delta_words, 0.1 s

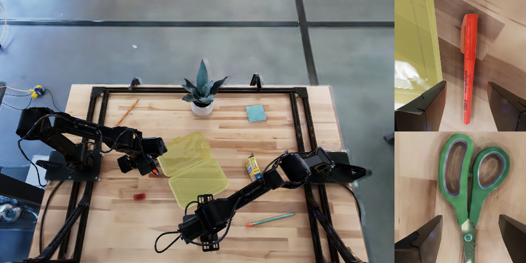R 20 993 87, -11 99 -1, -10 0 99, 50. L -206 997 333, 15 99 7, -89 16 -43, 37. Camera 1042, -1 91 42, 100 1 0

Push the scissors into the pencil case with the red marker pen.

R right 7 down 16 tipaway 0 close 2 L down 18 away 1 cw 1 close 1
